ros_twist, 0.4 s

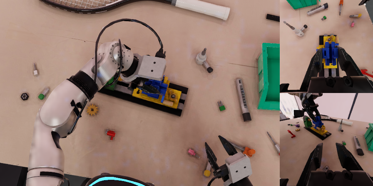R 236 -173 82, 77 60 -23, 62 -79 1, 35. L 350 -9 93, -5 -70 -71, -100 7 -1, 33. Camera 81 -19 936, 27 6 -96, 22 -98 0

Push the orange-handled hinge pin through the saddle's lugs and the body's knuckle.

right_twist: {linear: {x: -0.027, y: -0.126, z: -0.029}, angular: {x: -0.18, y: 0.24, z: -0.14}}
right_gripper: {position: 0.035}
left_twist: {linear: {x: 0.000, y: 0.000, z: 0.000}, angular: {x: 0.00, y: 0.00, z: 0.00}}
left_gripper: {position: 0.000}
